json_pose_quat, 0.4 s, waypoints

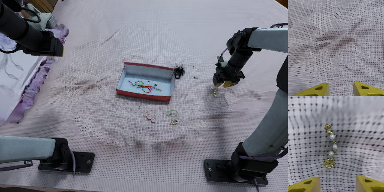R 361 -345 63, -1 -1 -100, 0 -100 1, 33. L 292 331 284, 49 5 -87, 3 -100 -4, 22. Camera -69 -5 548, 59 6 -81, 6 -100 -3
{"right": {"position": [0.361, -0.345, 0.063], "rotation": [0.003, 1.000, 0.001, -0.004], "gripper": 0.033}, "left": {"position": [0.292, 0.331, 0.284], "rotation": [0.023, -0.967, -0.007, -0.254], "gripper": 0.022}}

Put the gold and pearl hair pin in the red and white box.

{"left": {"position": [0.284, 0.347, 0.299], "rotation": [0.009, -0.968, 0.002, -0.250], "gripper": 0.023}}
